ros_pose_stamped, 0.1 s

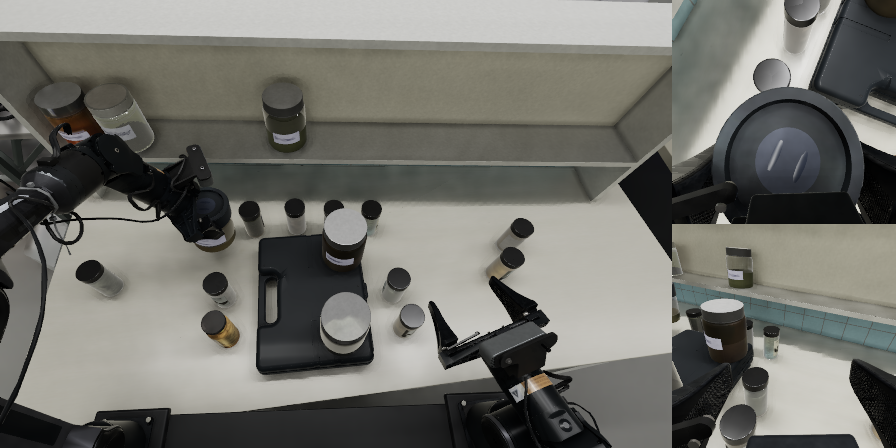R 174 -248 193, 94 28 -19, 31 -94 12, 100. L 373 190 139, 17 -37 -91, -90 -44 1, 86. Camera 14 -21 694, 51 -5 -86, -5 -100 3
right_pose: {position: {x: 0.1740, y: -0.2476, z: 0.1925}, orientation: {x: -0.756, y: -0.157, z: -0.633, w: 0.054}}
right_gripper: {position: 0.0996}
left_pose: {position: {x: 0.3731, y: 0.1896, z: 0.1392}, orientation: {x: 0.831, y: -0.516, z: 0.173, w: 0.114}}
left_gripper: {position: 0.0861}

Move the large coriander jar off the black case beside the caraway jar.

right_pose: {position: {x: 0.1740, y: -0.2476, z: 0.1926}, orientation: {x: -0.756, y: -0.157, z: -0.633, w: 0.054}}
left_pose: {position: {x: 0.3912, y: 0.2148, z: 0.1227}, orientation: {x: 0.800, y: -0.551, z: 0.190, w: 0.143}}
left_gripper: {position: 0.0448}
